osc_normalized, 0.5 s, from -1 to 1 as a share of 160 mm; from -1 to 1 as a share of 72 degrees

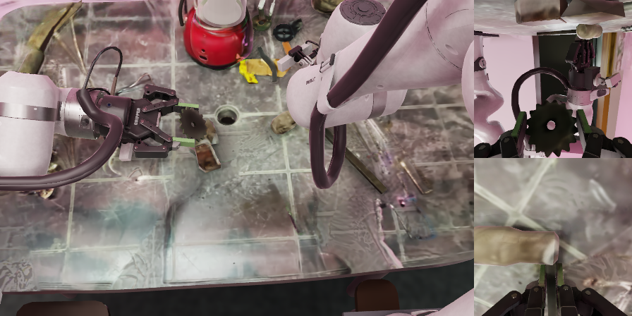R 464 -226 14, 0 0 -100, 62 -78 0, 14. L 398 34 133, -11 -99 -8, 99 -11 0, 65. Camera -7 -4 854, 42 -5 -90, -4 -100 4

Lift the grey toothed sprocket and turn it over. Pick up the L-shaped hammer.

[-0.004, 0.000, 0.001, 0.000, 0.000, 0.000, 1.00, -0.002, 0.000, 0.001, 0.001, -0.002, 0.000, 0.44]
